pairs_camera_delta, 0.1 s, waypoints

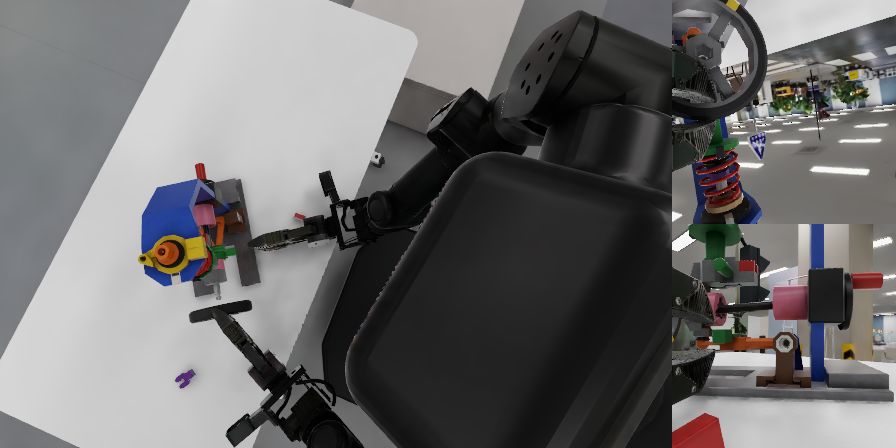R -179 48 904, -97 22 -4, 0 18 98, 25. L -224 169 789, -67 -74 5, 18 -22 -96, 16. Camera 958, 0 -18 -98

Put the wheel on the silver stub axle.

R: position x=+0 y=+1 z=+1 rotation rx=+0.0 ry=+0.1 rz=+0.0 grip=+1 | L: position x=-3 y=-6 z=+2 rotation rx=-0.2 ry=+1.0 rz=-0.2 grip=-16
